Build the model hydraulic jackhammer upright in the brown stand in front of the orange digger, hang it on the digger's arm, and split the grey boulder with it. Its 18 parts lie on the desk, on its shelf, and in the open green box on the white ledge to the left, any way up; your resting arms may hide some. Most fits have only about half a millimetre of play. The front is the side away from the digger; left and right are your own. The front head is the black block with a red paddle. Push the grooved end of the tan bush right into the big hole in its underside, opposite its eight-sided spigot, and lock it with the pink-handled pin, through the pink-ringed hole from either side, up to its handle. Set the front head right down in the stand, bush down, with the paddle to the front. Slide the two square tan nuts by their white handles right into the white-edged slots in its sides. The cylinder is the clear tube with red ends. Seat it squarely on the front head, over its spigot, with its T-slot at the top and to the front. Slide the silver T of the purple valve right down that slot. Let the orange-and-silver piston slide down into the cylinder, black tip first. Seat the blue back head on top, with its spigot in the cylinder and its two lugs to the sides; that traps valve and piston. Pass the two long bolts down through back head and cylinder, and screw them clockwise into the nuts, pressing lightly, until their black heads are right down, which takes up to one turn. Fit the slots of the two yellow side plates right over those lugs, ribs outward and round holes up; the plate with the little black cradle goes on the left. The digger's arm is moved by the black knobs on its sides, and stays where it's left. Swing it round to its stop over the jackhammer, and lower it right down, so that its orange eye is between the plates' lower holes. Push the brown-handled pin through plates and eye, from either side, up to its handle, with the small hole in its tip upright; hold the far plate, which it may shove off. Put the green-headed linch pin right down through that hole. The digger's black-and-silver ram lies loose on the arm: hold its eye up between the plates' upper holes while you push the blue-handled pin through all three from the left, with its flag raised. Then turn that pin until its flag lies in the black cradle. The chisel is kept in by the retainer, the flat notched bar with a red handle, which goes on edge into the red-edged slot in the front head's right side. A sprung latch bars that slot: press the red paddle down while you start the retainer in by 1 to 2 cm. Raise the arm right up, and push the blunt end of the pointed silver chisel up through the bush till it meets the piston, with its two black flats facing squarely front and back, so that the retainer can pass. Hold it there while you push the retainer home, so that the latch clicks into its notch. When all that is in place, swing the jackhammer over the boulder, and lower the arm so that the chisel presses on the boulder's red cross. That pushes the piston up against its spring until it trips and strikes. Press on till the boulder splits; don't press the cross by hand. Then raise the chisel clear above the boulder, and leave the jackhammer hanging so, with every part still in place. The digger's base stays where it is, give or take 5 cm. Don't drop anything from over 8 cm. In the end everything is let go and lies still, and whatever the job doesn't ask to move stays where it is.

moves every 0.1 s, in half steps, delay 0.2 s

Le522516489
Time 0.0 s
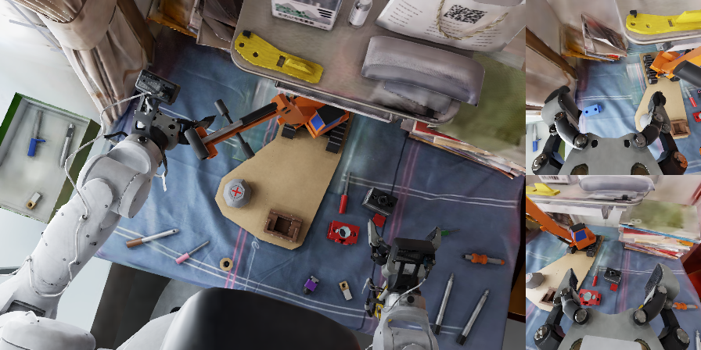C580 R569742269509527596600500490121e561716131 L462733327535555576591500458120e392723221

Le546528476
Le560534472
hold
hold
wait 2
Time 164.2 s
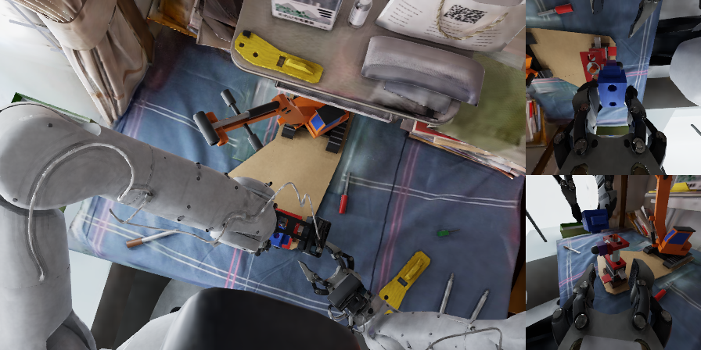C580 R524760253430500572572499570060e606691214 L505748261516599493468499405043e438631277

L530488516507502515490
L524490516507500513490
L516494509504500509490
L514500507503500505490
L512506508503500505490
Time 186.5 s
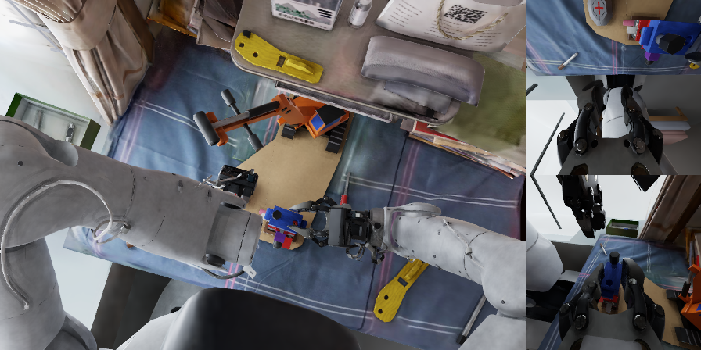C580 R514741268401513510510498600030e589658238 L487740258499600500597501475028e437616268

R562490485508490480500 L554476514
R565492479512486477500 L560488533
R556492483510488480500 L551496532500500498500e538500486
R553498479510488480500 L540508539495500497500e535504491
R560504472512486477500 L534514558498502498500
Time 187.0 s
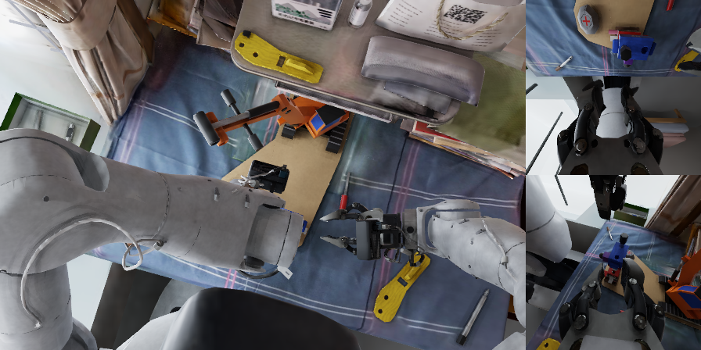C580 R529739262405530501497489599030e593648232 L501733260499600502597502474028e446613263

R556506474510488480500e509470476 L530516557
R551512471509490482500e510478478 L516512527
R552520465510488480500 L504506507
R552522463510488480500 Le511492485
R550524463511486482500 Le513490483
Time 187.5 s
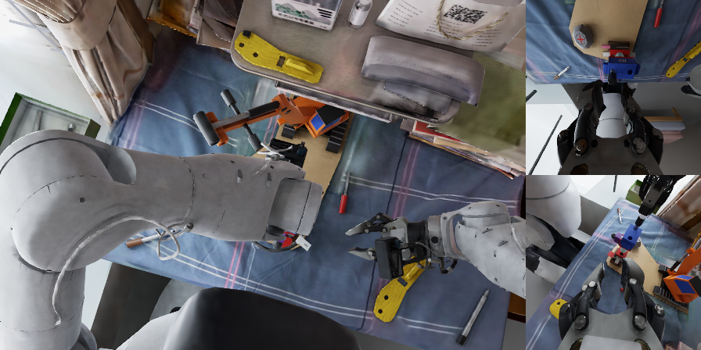C580 R542742255412547493483482597030e594640228 L508736270500600501596500474028e452616263

R551528461510486480500 L499498504
R549526461508488480500
R551526459511488482500
R553528459510486480500
R549526460508486480500
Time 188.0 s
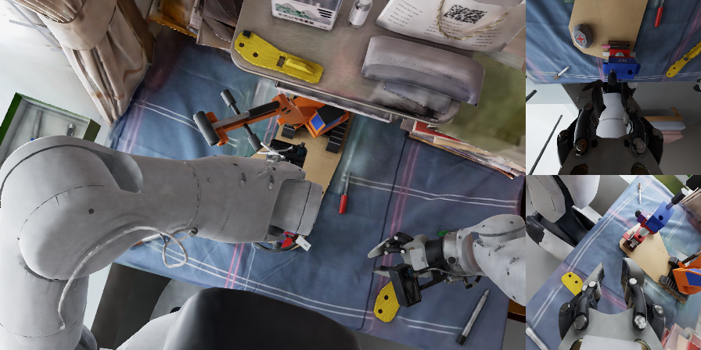C580 R555748246423562488468478592030e594636225 L508736270500600500596500473028e454615262

R549526460511486482500
R553528459510486480500 Le506494491
R551526459508488480500 Le506494491
R549526460511486482500
R551528457510486480500
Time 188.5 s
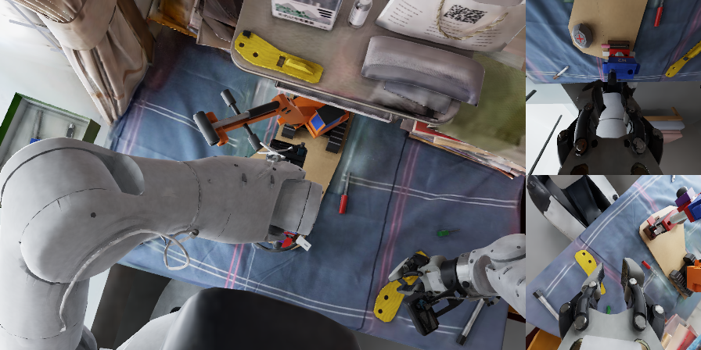C580 R569756235437576485452477585030e594633223 L508736270500600500596500474028e454614261

R549526458508488480500
R549524460509486482500
R551526457510486480500
R549526458510488480500e488502513
R546526456509488482500e489506516
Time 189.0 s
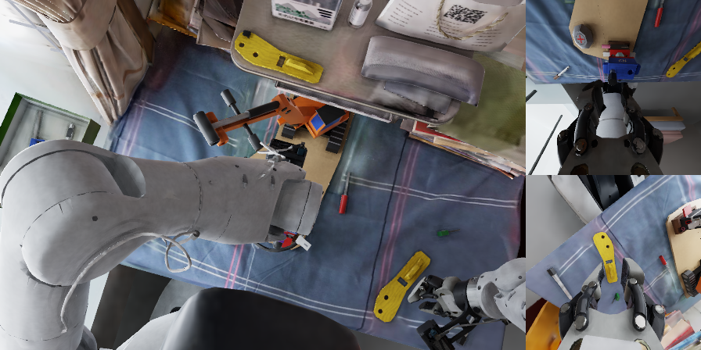C580 R582763226454587486438479575030e593632223 L508736270500600500596500474028e455614260

R552528453508486480500
R548526456506486480500
R548528456507488482500
R550530455511488482500
R548530454509488482500
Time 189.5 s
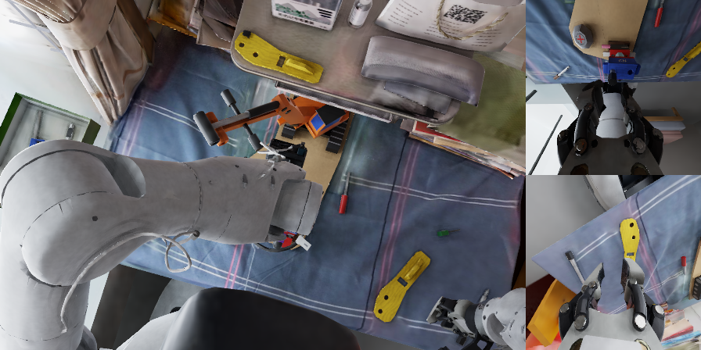C580 R595770216472595490425484565030e593634225 L508736270500600500596500474028e455614260

R544536456509492482500
R545542460510494480500
R540542457509494482500e520548506
R524528469504496489500e511536506
R522524475502498491510
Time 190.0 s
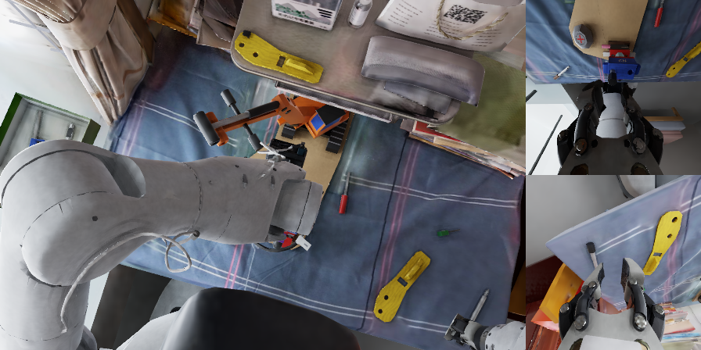C580 R608779207490599499418492556030e597641226 L508736270500600500596500474028e455614260

R525526483504498491510
R521526482504498491507
R516520487505498493500
R510516490503500495500
R511514492503500495500
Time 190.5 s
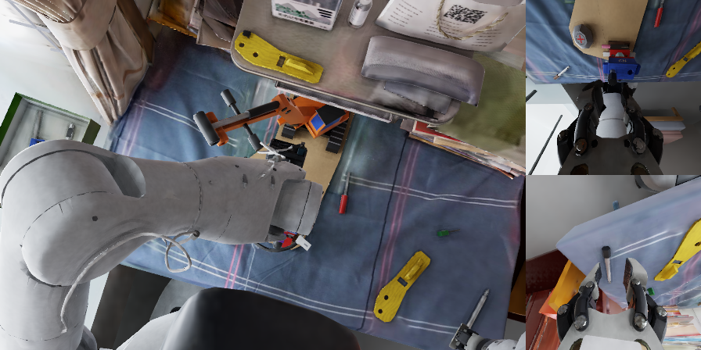C580 R614786202499600503416498554039e600649226 L508736270500600500596500474028e455614260

R509512494
R507510494501500496500
R507510496503498495500
R505512495
R505508493
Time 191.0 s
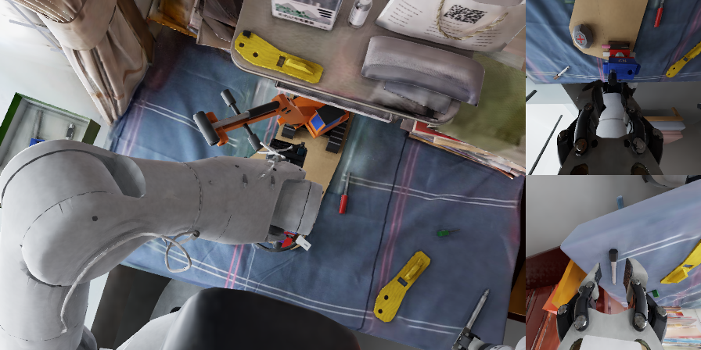C580 R617789200503600505415500553040e602652225 L508736270500600500596500474028e455614260

hold
hold
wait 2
L500510500
L500518502
L500522500
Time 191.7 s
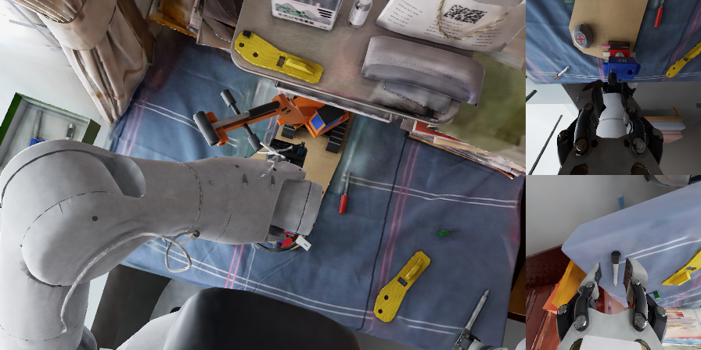C580 R617790199504600506415500553040e603654224 L508736270500600500596500473028e455614260

L500514500
L500512500
L502514502
L500516500
L500516500
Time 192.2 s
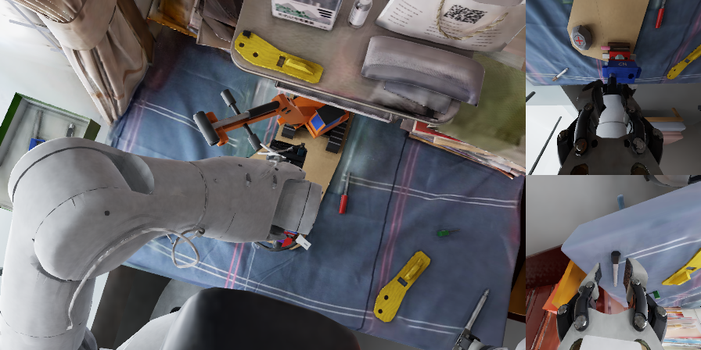C580 R617790199504600506415500553040e603654224 L508739270500600501596500474028e456616262

L500512500e497514515
L500508500e495510513
hold
hold
hold
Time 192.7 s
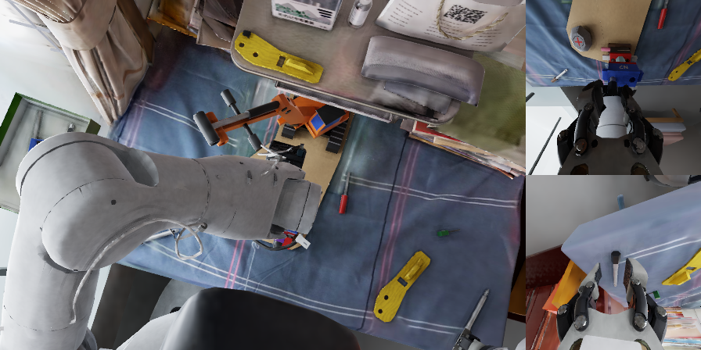C580 R617790199504600506415500553040e603654224 L508742271500600500597500474028e456618264

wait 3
L500500500498500498495
L500500500498500498495
L500500500500500500494
L500500500500500500494
L500500500500500500494
L500500500500500500494
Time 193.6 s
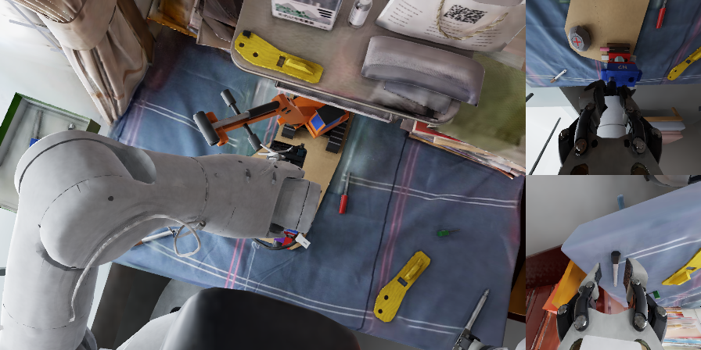C580 R617790199504600506415500553040e603654224 L508742271501600500596499473022e456619264

L500500500500500500494
L500500500500500500494
L500500500500500500495
L500500500500500500495
L500504500500500500507
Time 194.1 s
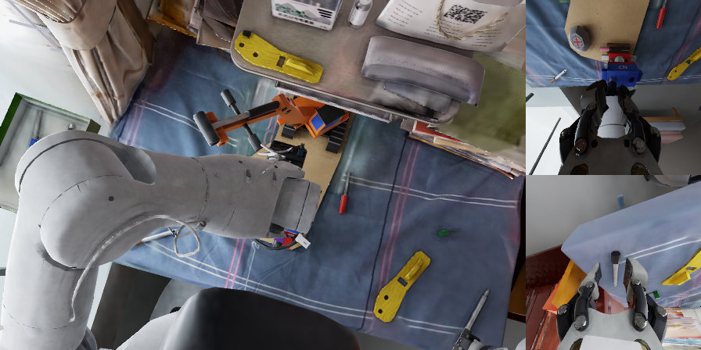C580 R617790199504600506415500553040e603654224 L508742271501600500596499473017e456619264

L500508500
L498510500
L498512498
L500512500
L500512498
L498508498
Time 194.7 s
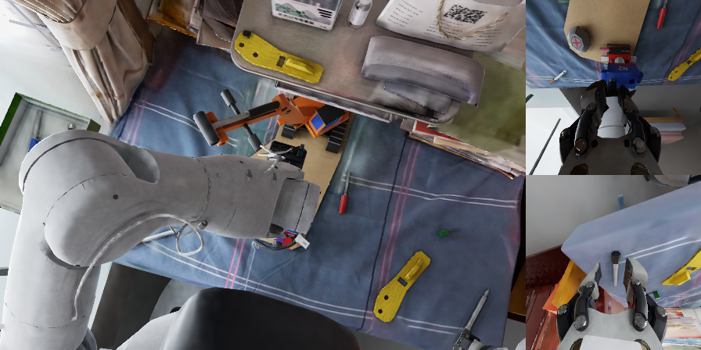C580 R617790199504600506415500553040e603654224 L508744271501600500596499473017e457620264

L498504500
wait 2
L498502498498544502508
L498504498500588502500
L498504498500602500500
L494502499500604502500e502500500
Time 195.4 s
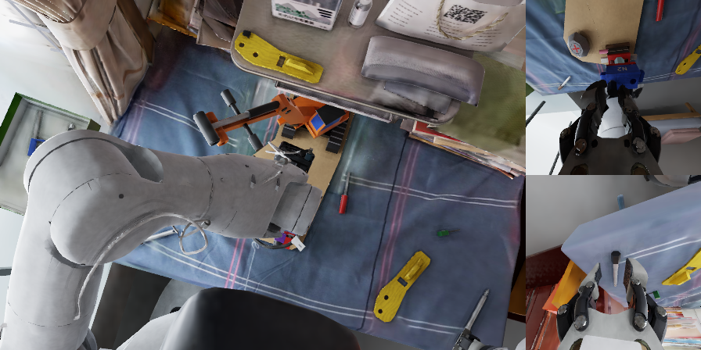C580 R617790199504600506415500553040e603654224 L509745270501600500588499452018e457620265

L492502502500604502500e499504504
L499502496498602500500
L497502496498602502500
L496502499500604502500
L496502501502602500500e494506509
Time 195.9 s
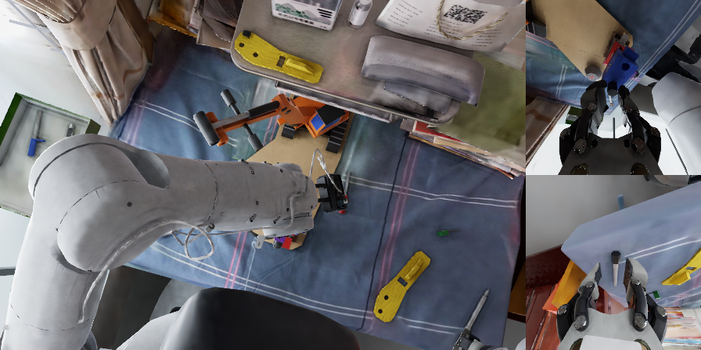C580 R617790199504600506415500553040e603654224 L509745270500600499510499400018e459620263

L498502500500602500500e485510517
L501502494498602500500
L501502496498602500500
L501502496498602500500
L501502494498602500500
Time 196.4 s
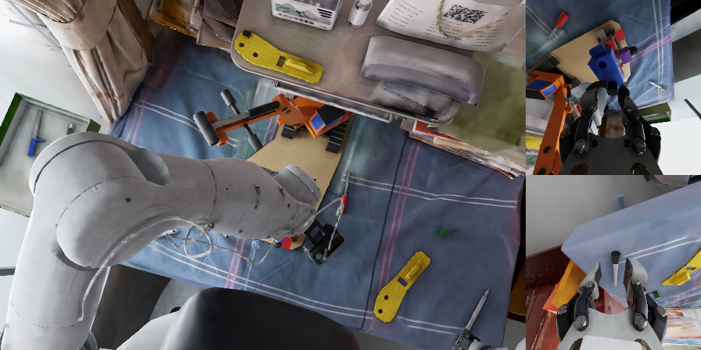C580 R617790199504600506415500553040e603654224 L507746270499600501423500436018e458621265

L501502494498602500500
L500502492498606500500
L501502494498612500500
L499500494498618500500e515484483
L495500495498624502500e523476473
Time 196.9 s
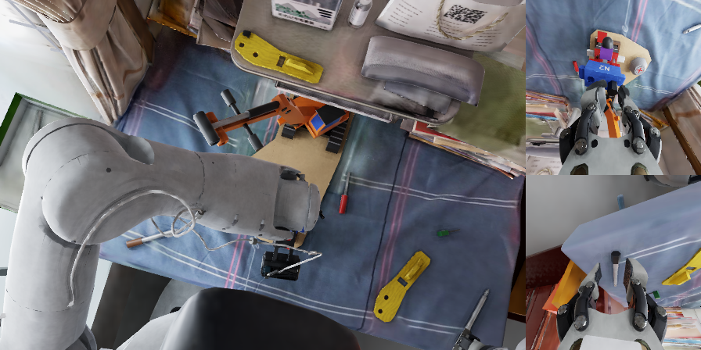C580 R617790199504600506415500553040e603654224 L507746271500600502402500520017e454624269

L489502498501622504500
L490502500501614504500
L492502500501606504500
L494502499500604502500
L498500498500604500500e500500500
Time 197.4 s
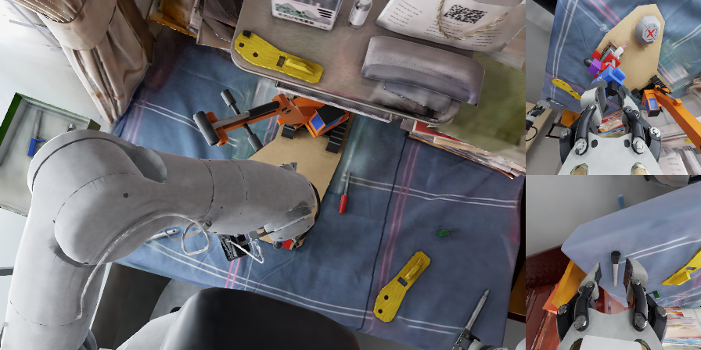C580 R617790199504600506415500553040e603654224 L507746271501600500468500595018e458621265

L498500498500550500508e490506510
L499500496498498500500
L499500496498490500500
hold
hold
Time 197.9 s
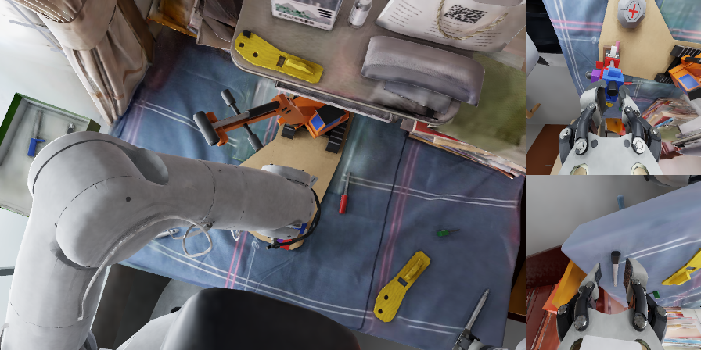C580 R617790199504600506415500553040e603654224 L507746271500600501517499599019e458621264

hold
L500500498500500500514
L500500498500500500509
L500500498500500500505
hold
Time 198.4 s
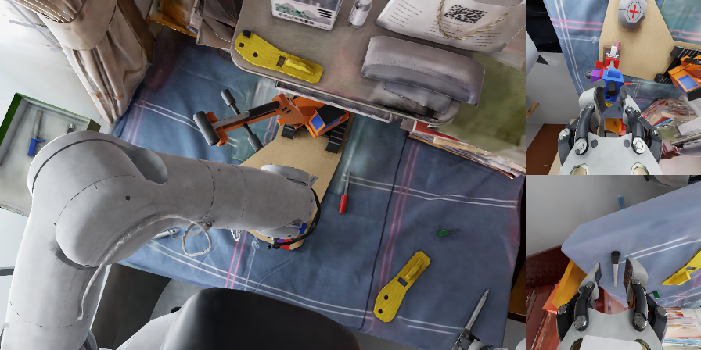C580 R617790199504600506415500553040e603654224 L507746271500600501516499599026e458620264

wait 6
L505478497500508500500
L509456496500514500500
L520466496502526500525
L524488495502536502525
L521512492500530502519e512520510
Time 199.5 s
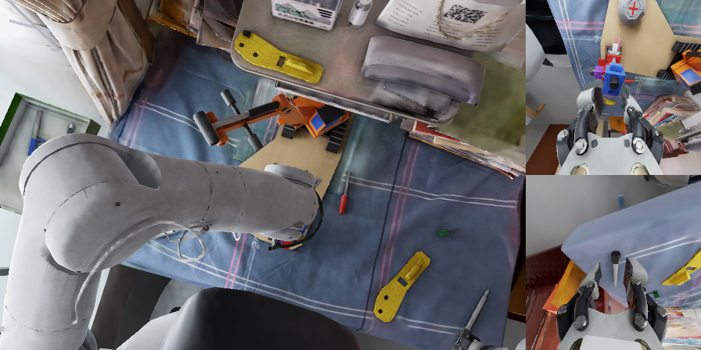C580 R617790199503600506415500553040e603654224 L508742270500600500523500597033e457619263

L515526495500520500505e512530518
L507536493498508500500
L504532497
L498528502
L498516502
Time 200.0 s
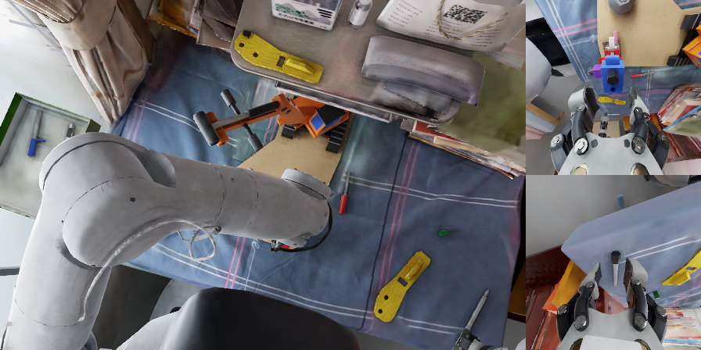C580 R617790199503600506415500553040e603654224 L512746269500600501541500591055e460622264

L498514500
L498514502
L498518502
L498518502
L498518502e500516510
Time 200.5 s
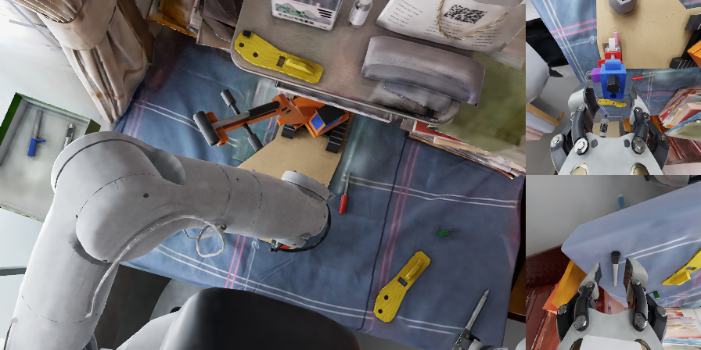C580 R617790199503600506415500553040e603654224 L512750269499600501541500591055e462625266

L498512502e498514511
L500506500
hold
hold
hold
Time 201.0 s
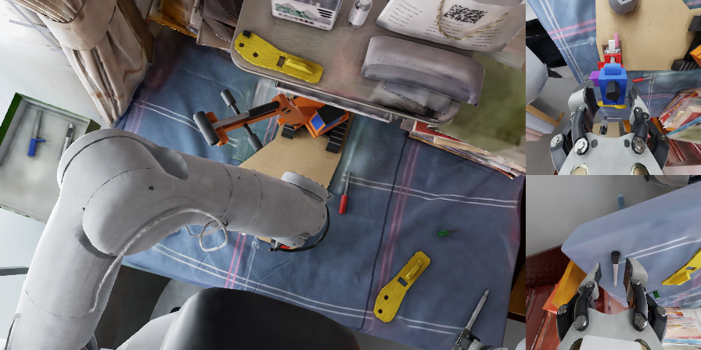C580 R617790199503600506415500553040e603654224 L512752269499600500541500591055e462627267

L500500502500502500460
L500500502500502500460
L500500500500500500460
L500500500500500500460
L500500500500500500460
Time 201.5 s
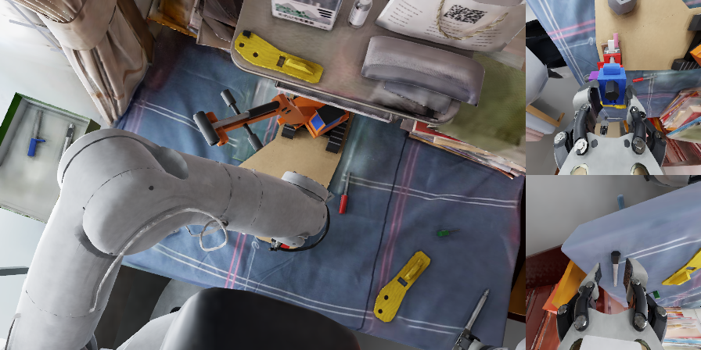C580 R617790199503600506415500553040e603654224 L512752269499600501542500591041e462628267

L500500500500500500460
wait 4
L500500500500496500490
L500500500500492500490
L500500500500490500490
L500500500500490500490
L500500500500490500490
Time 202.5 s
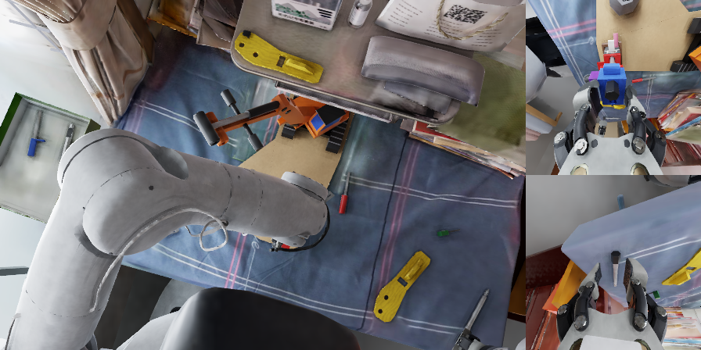C580 R617790199503600506415500553040e603654224 L512752269499600501538500592041e462628267

L500500500500490500490
L500500500500486500490
L500500500500484500490e487510515
L500500500500498500490e487510515
L500500500500512498490
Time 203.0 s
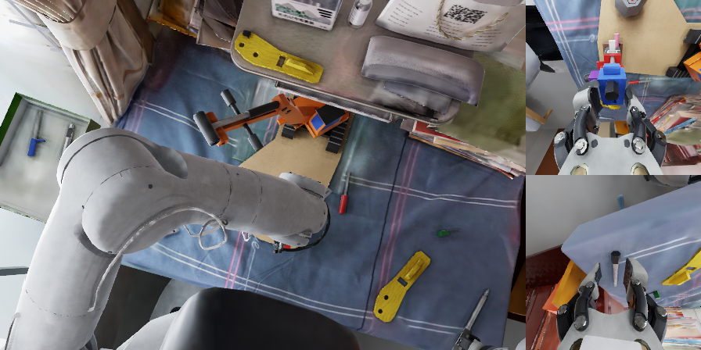C580 R617790199503600506415500553040e603654224 L512752269499600501528500596041e462628268

L500500500500510500490
hold
hold
hold
hold
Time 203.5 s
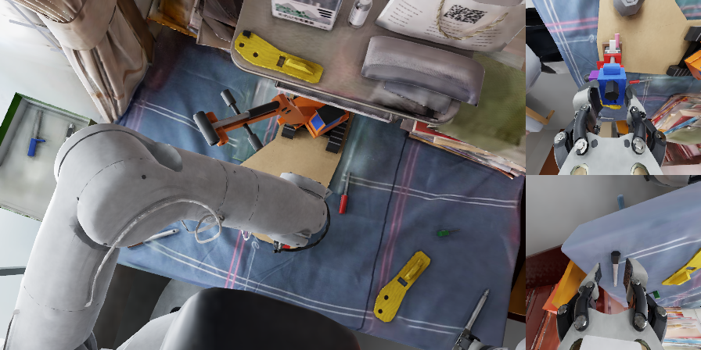C580 R617790199503600506415500553040e603654224 L512752269499600501532499595041e460629269

L500500500500500500516
L500500500500500500516
L500500500500500500514
hold
hold
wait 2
